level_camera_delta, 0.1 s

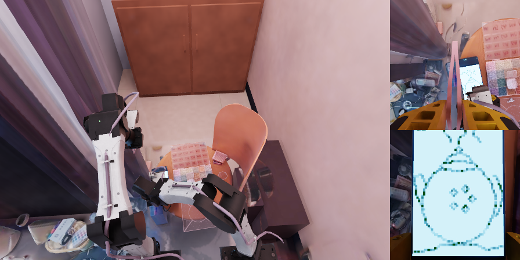R -157 859 354, -9 90 42, 97 -1 24, 75. L -227 570 430, -2 89 45, 100 0 5, 12. Camera 894, -1 76 65, 100 2 0

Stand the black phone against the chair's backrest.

R516443525514494507459 L501514504497503501496
